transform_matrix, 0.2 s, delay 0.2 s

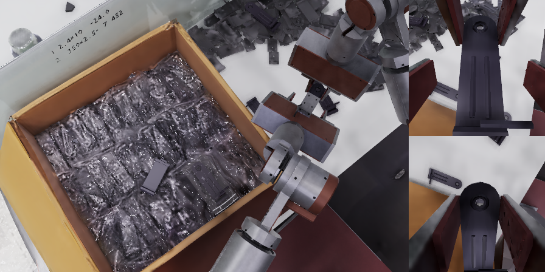R 474 -242 240, 0 0 -100, -96 -29 1, 29. L 461 -200 236, 21 -67 -71, -96 -29 0, 69. Base. Camera 344 186 1102, 23 -20 -95, -65 -76 0
right matrix: 0.291 -0.957 -0.005 0.474 -0.957 -0.291 -0.004 -0.242 0.003 0.005 -1.000 0.240; gripper: 0.029
left matrix: 0.206 -0.956 0.208 0.461 -0.679 -0.293 -0.673 -0.200 0.704 -0.002 -0.710 0.236; gripper: 0.069
base: 0.000 0.000 0.000

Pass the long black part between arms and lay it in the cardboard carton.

right matrix: 0.291 -0.957 -0.005 0.474 -0.957 -0.291 -0.004 -0.242 0.003 0.006 -1.000 0.240; gripper: 0.000
left matrix: 0.207 -0.956 0.207 0.461 -0.679 -0.293 -0.673 -0.200 0.705 -0.001 -0.710 0.237; gripper: 0.029
